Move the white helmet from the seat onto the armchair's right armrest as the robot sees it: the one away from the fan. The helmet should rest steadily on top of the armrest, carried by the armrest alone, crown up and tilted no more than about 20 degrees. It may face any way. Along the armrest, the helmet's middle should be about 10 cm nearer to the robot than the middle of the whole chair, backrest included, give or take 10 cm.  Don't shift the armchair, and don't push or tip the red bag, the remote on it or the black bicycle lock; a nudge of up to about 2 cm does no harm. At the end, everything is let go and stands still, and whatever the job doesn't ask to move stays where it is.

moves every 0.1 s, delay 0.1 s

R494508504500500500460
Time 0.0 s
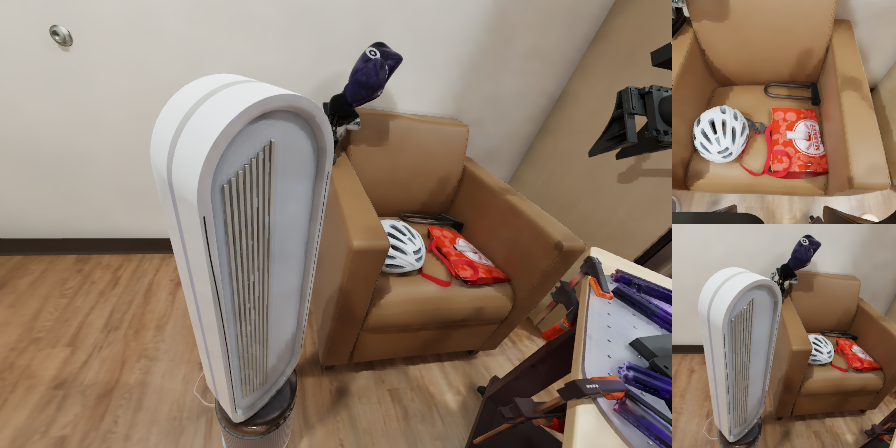C536 R645535382485567573598500519074

R487515509500499500460
R476530516499498500472
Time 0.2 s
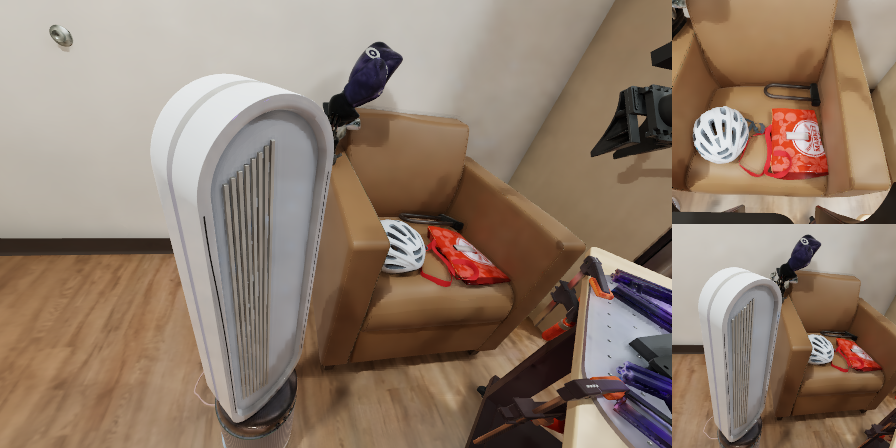C536 R645534382485566573598500520050

R467547521497498501494
R460563527495497501511
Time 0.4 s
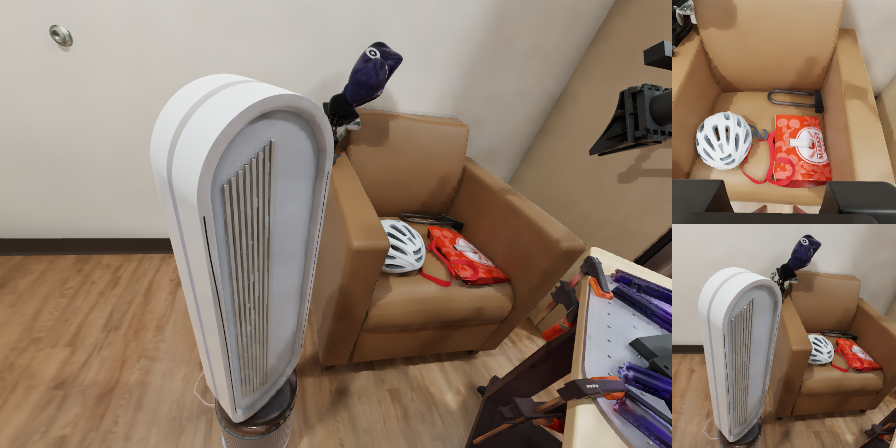C536 R639539386483566573597500523036

R456568531496497501500
R453566535499497502500
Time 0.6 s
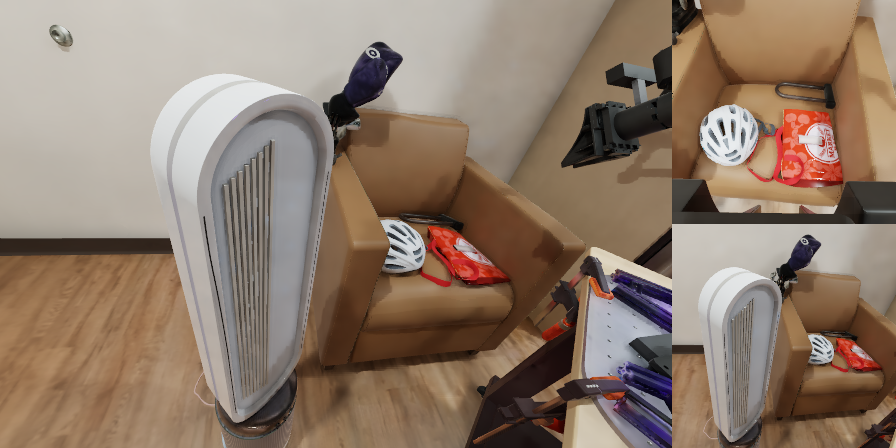C536 R632550390481569570597501526033

R452563537501496502500
R452561538502496503500
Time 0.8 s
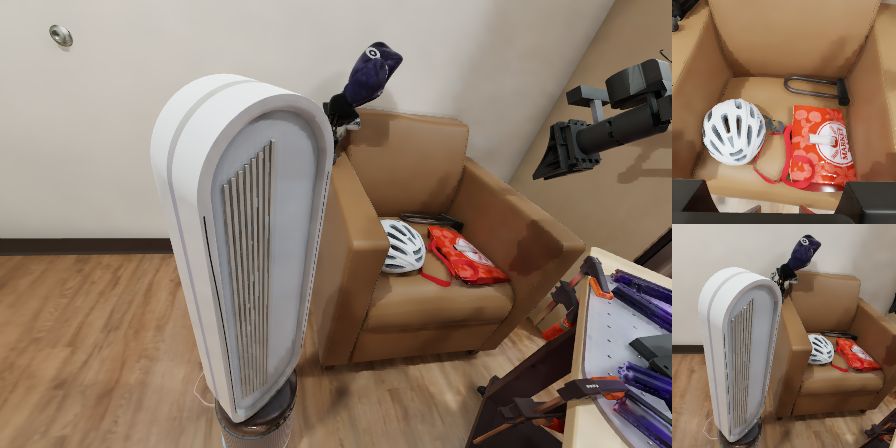C536 R624560395478570568596502529033

R452560538502495503500
R452560537502495504500
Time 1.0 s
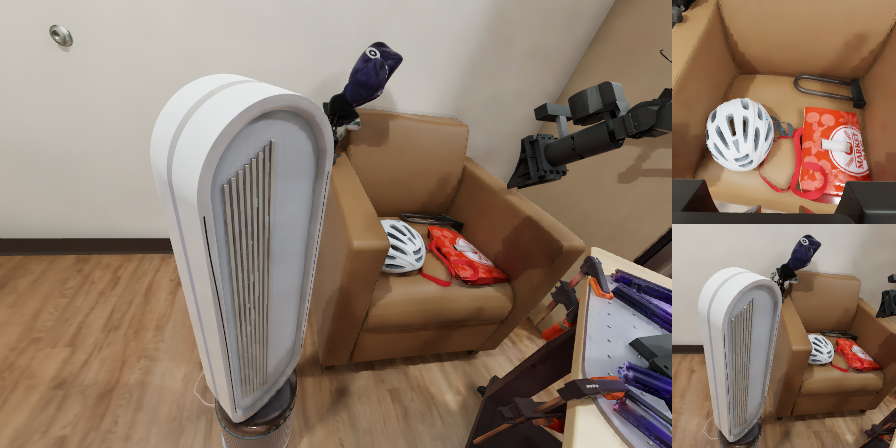C536 R619568398476571567595502531033

R450556539502494504500
R447552541503494505500
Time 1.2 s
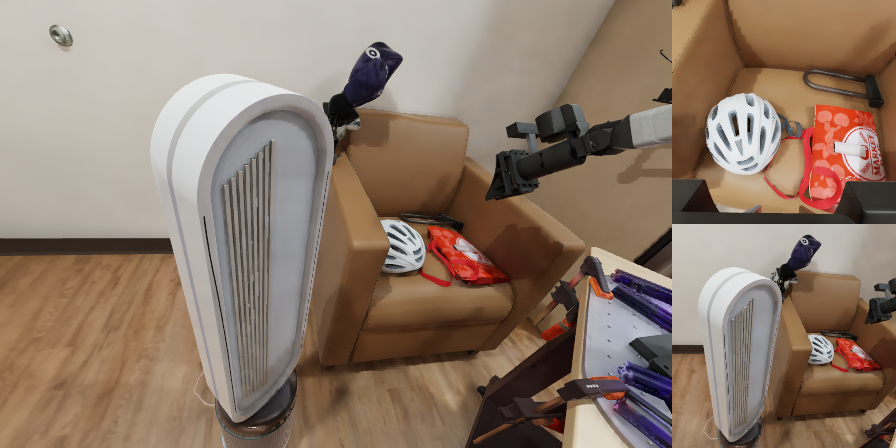C536 R611582404474572564594503535033

R446551542503493505500
R447555538502493505500
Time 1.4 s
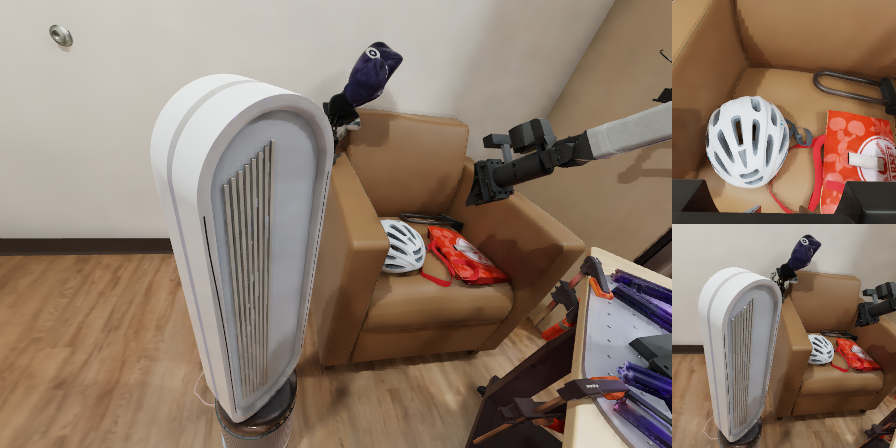C536 R605589410472572564593503537033

R449560534501493505500
R455559529500494504500
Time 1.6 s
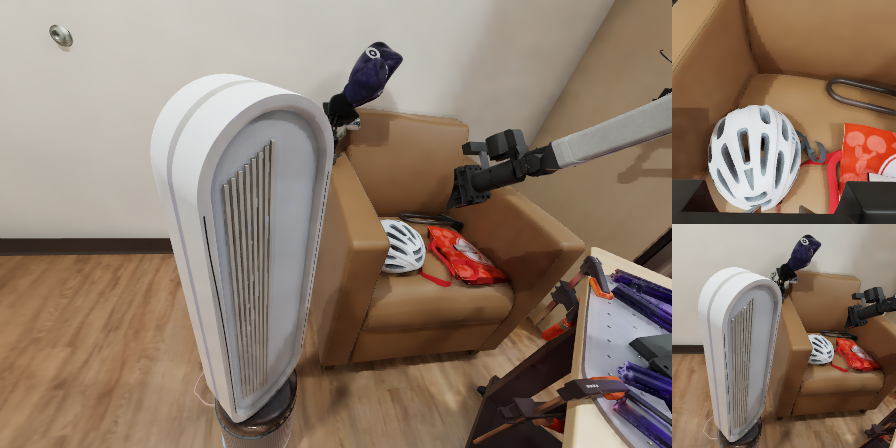C536 R595599418468570564591504541033

R460558525499494503500
R467550520498495502500
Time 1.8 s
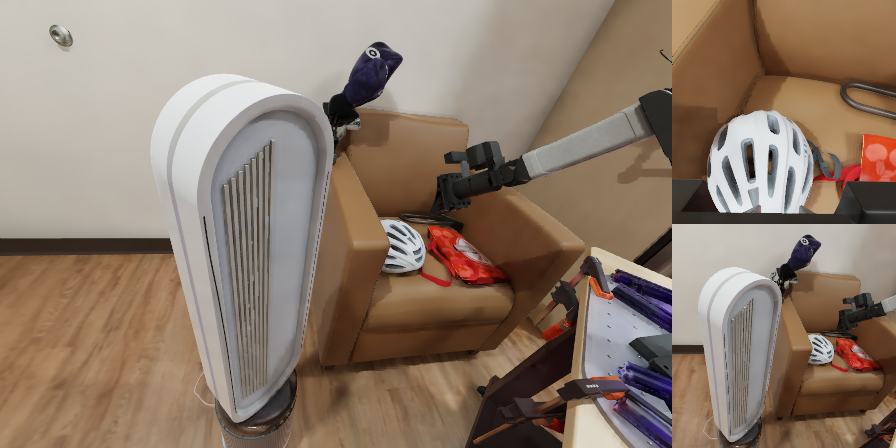C536 R590607422466569563590505543033

R472544516498496502500
R480537510498498501500
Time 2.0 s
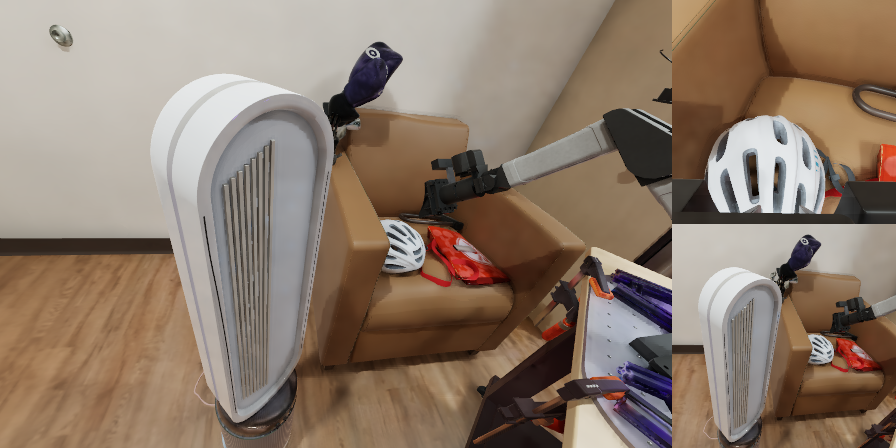C536 R585613427464568563589506545033

R485535504497498500500
R491531498496499499500
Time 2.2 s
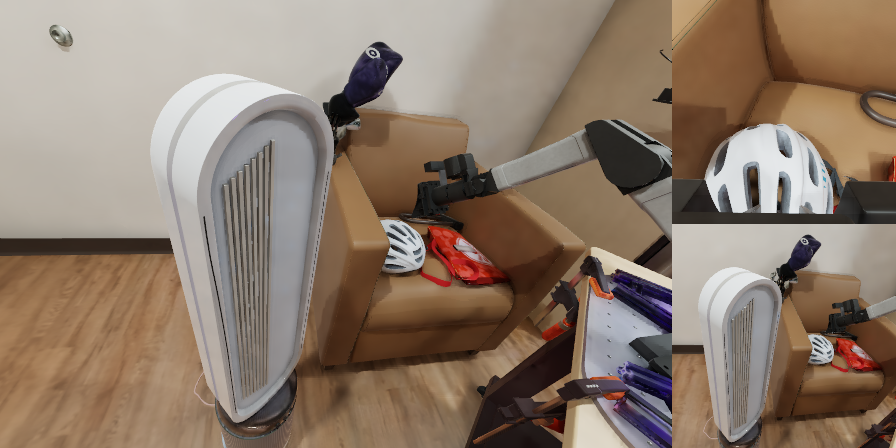C536 R582617430462567564589507546033

R494529495496499499500
R498524491495499499500
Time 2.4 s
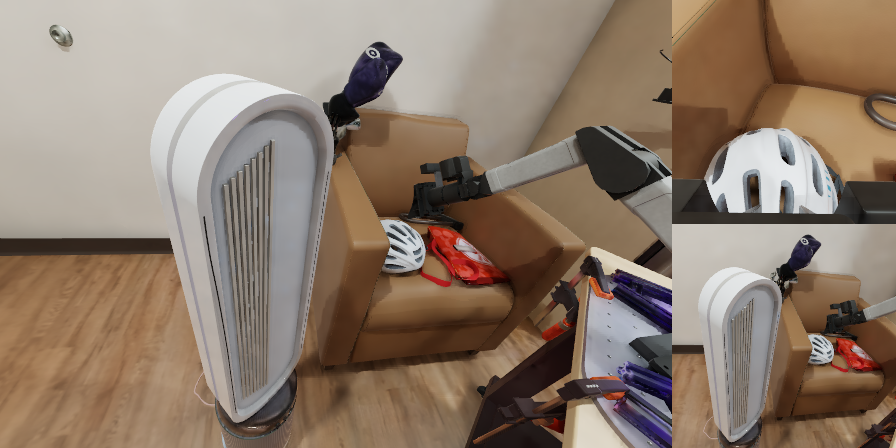C536 R580619432462566564589507546033

R499521490495499499500
R499520490495499499500
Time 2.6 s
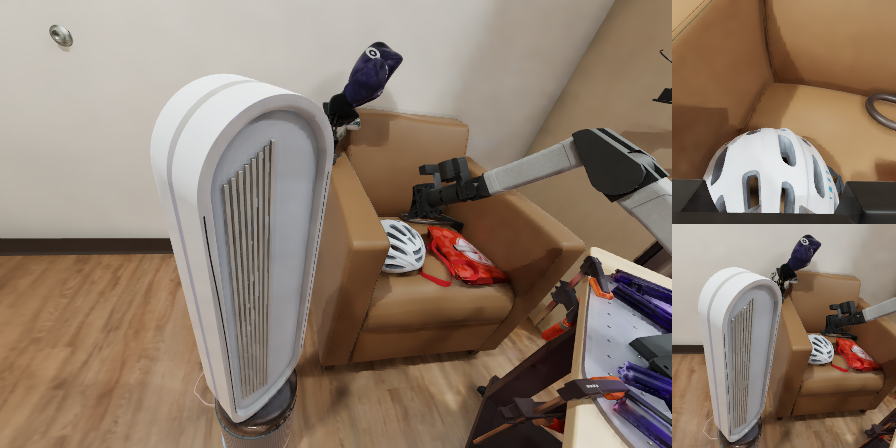C536 R580620432462566564589507546033

R500519490495499499500
R500520489495499498500
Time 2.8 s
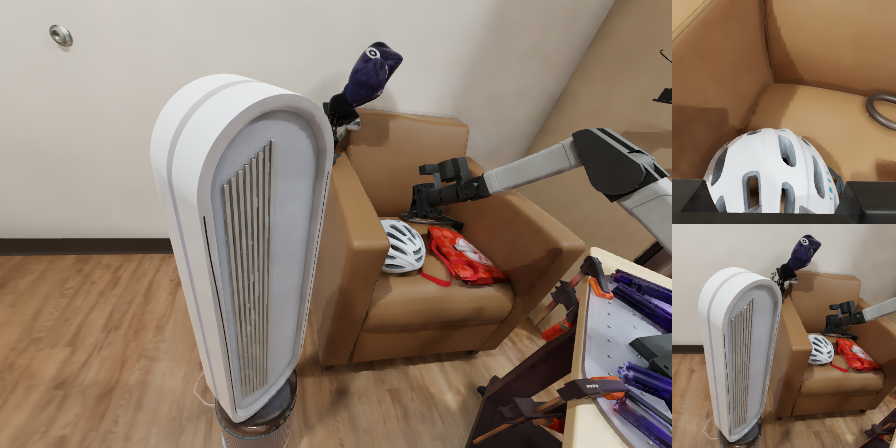C536 R580619432462566564589507546033

R500521488495499498500
R501519489495500498500
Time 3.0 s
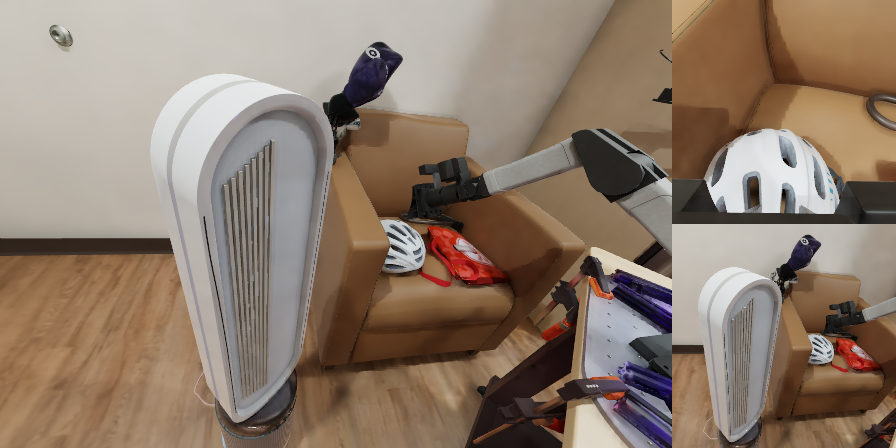C536 R580620432461567564588507546033

R501514491496500499500
R500506495
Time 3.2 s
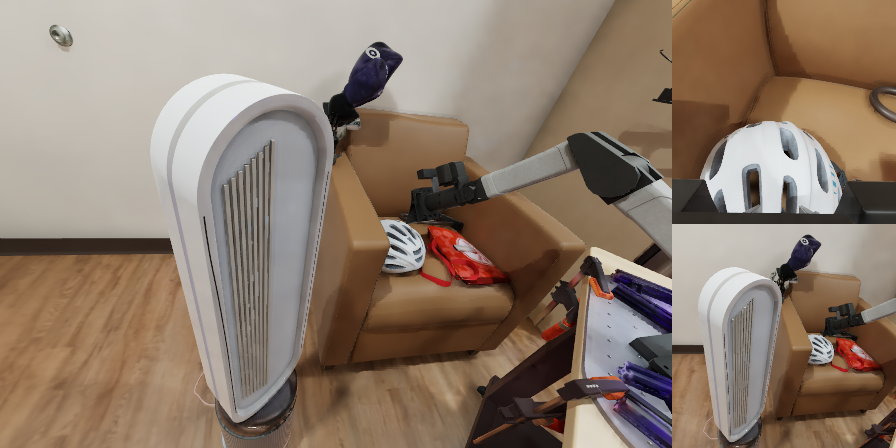C536 R580624430462569562588507546033

hold
R500498501
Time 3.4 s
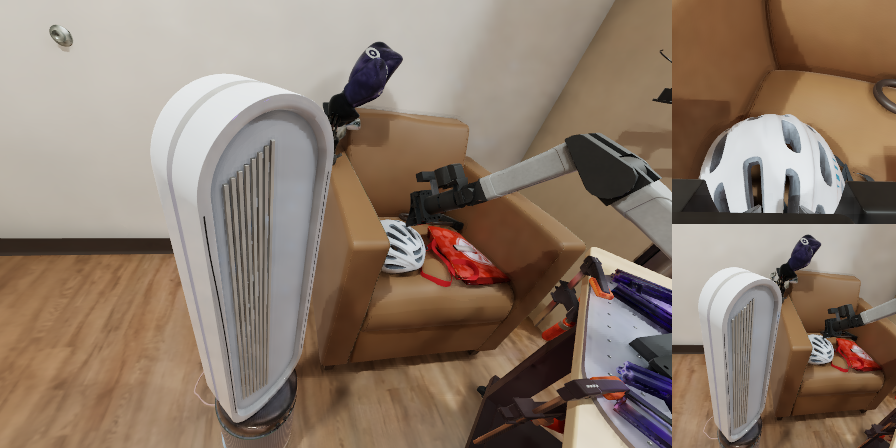C536 R580625429462570561588508546033

R500498501
R500498501
R500498501
R500498501
R500498501
R500498501
R500498501
R500498501
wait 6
R496502499500499501500
R492506498499498502500
R491509499499498502500
R491512501499498502500
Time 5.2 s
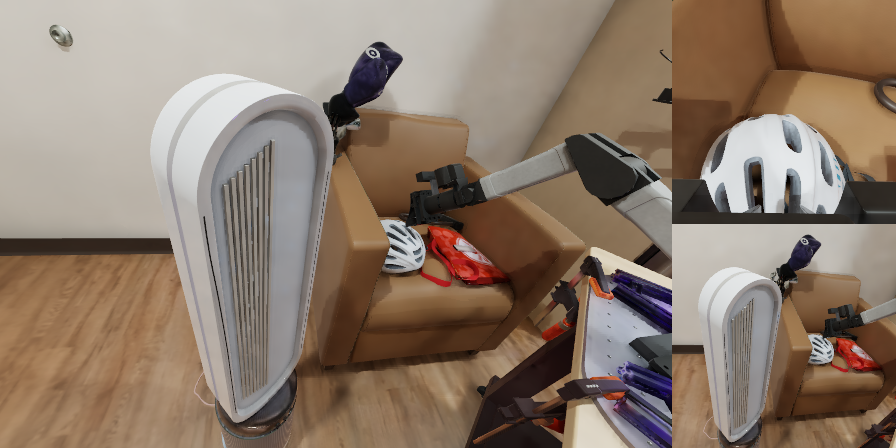C536 R580625429462570561588508546033

R493516501
R495520500
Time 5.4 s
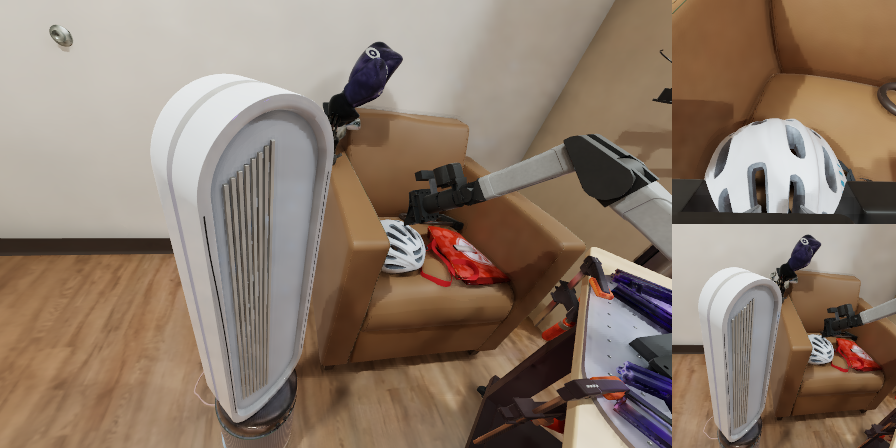C536 R578625430460569561588509547033

R497523499
R496522500
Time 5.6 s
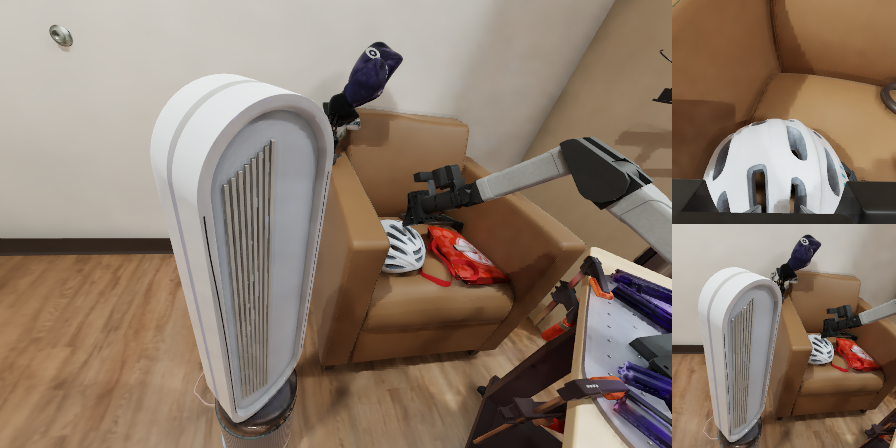C536 R578627431460569561588509547033

R497519500
R497517500
